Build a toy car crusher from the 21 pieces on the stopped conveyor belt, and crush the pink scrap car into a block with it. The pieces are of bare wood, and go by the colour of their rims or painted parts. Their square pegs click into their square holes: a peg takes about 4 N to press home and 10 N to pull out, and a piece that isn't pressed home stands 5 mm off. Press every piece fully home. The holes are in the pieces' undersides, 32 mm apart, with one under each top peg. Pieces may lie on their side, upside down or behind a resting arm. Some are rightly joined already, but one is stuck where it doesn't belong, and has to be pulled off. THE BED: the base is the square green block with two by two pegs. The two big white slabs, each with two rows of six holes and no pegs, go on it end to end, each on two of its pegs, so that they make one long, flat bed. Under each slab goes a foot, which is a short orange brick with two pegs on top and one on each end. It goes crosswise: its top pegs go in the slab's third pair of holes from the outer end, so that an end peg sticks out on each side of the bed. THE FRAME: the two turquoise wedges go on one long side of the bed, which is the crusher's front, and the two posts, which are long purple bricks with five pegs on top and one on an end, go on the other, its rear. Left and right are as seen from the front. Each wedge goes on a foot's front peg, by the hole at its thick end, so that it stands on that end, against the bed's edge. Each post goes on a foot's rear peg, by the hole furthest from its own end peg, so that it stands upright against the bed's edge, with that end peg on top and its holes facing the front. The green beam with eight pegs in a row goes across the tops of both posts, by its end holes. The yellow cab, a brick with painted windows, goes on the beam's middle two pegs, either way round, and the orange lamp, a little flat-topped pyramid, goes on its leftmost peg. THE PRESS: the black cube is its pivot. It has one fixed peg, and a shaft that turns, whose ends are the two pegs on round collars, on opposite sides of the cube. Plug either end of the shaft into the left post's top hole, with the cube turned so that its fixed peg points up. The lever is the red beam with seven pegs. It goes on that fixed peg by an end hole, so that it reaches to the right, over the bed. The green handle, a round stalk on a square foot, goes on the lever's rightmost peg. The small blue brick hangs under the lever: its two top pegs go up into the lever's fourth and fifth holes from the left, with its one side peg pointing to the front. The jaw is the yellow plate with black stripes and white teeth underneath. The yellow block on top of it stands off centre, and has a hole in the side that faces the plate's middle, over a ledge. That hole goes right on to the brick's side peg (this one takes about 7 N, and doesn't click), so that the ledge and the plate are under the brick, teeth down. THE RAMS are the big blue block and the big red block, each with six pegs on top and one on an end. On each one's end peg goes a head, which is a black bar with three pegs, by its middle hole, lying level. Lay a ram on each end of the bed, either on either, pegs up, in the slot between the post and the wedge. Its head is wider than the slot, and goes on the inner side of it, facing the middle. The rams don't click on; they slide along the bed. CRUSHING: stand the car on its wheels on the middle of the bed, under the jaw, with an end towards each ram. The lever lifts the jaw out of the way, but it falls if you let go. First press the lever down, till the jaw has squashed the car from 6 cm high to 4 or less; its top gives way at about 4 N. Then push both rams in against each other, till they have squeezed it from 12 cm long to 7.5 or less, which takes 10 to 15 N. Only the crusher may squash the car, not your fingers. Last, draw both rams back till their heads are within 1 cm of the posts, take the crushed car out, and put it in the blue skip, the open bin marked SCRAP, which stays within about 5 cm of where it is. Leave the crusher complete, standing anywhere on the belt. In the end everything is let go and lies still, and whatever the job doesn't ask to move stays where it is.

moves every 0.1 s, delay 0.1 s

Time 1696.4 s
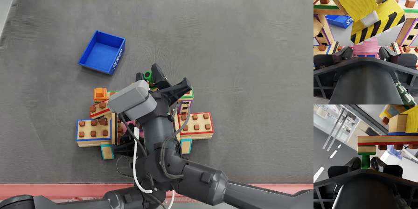C563 R499633343486516598418553479018 L499687333497544590600496505052

L500505498
L500504499
L500504499
L500504498
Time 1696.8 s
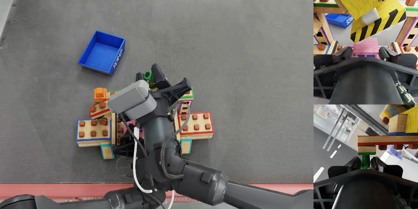C563 R499633343486516598418553479018 L499687333497544590600496505052

L500504498
L500504498
L500504498
L500504498
L500504498
L500503498
L500503499
L500503499
L500503499
L500503499
L500503499
L500503499
L500503499
L500502499
L500502499
L500502499
L500502499499500499516
L500502499499500499516
L500500500499500500509
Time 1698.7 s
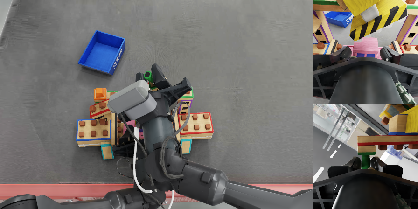C563 R499633343486516598418553479018 L499688332498544590600495505062

L500496501
L500494501
L500494502
L500493502
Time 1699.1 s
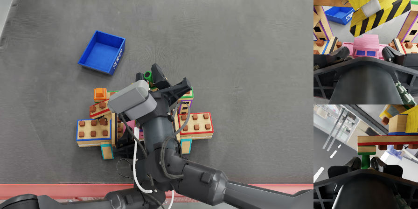C563 R499633343486516598418553479018 L499690332497545589600495505067

L500493502
L500493502
L500493502
L500493502
L500494502
L500494502
L500494502
L500494501
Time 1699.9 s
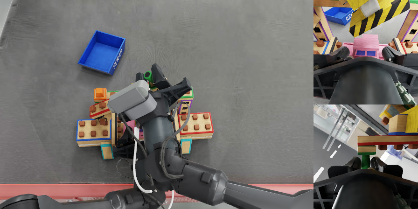C563 R499633343486516598418553479018 L499690332497545589600496505067

L500492499499500499500
L500490497498501500500
L500489493496503500500
L501488490496505499500
L502488486495507499500
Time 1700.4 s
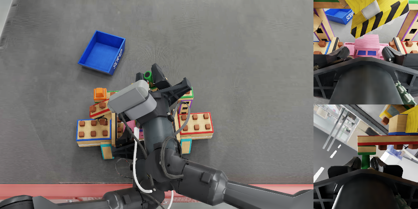C563 R499633343486516598418553479018 L498688330499549587600497503067

L501490484493508500500
L499492484492509501500
L497492485492509501500
L496492487493509500500
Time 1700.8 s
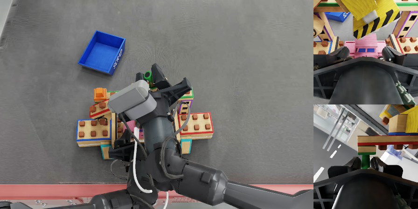C563 R499633343486516598418553479018 L498685326504554584600497497067

L495492489493509500500
L493493492494508500500
L492493493495508500500
L492494493496508500500
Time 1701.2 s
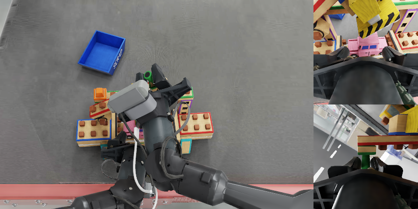C563 R499633343486516598418553479018 L495681323510560579599497490067

L492495493496508500500
L492496494496507498500
L492497494495506497500
L491499495494503494500
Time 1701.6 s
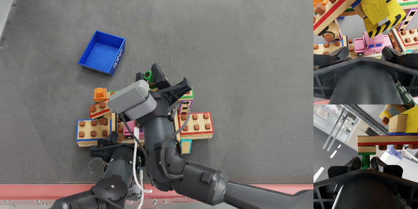C563 R499633343486516598418553479018 L490679321513562577599498486067

L491500495493500492500
L490501495491497488500
L489502495490495486500
L490503495490493484500
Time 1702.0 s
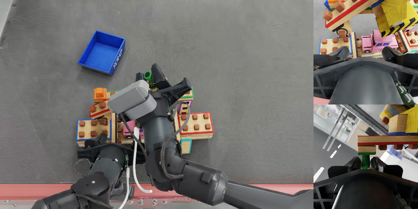C563 R499633343486516598418553479018 L483678320513566574599490492067

L494504496491493484500
L499503497493495486500
L502503497493496486500
L504503497494496486500
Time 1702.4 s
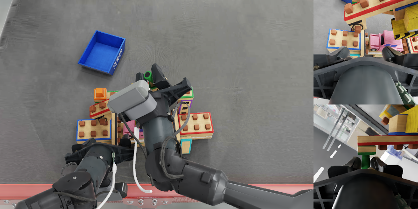C563 R499633343486516598418553479018 L476678319512570570597477506067

L505502497494496486500
L508502498495497487500
L508502498495497487500
L508502498495496486500
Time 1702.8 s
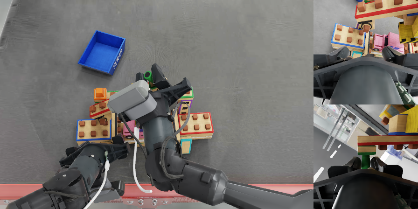C563 R499633343486516598418553479018 L473679318513572568594469515067

L509501498496497487500
L512501499497500489500
L515500499498502492500
L516500500499503493500
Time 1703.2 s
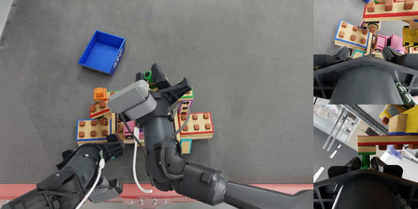C563 R499633343486516598418553479018 L471679318513573567591465521067

L517500500500504493500
L517500500500504494500
L517500500500504494500
L516500500500504494500
L516500500500504494500
L517500500500504494500
L517500500500504494500
L516500500500504493500
L516500500500504494500
L517500500500504494500
R500500501 L513500500498500490500
L509501500496496487500
L504502500494492483500
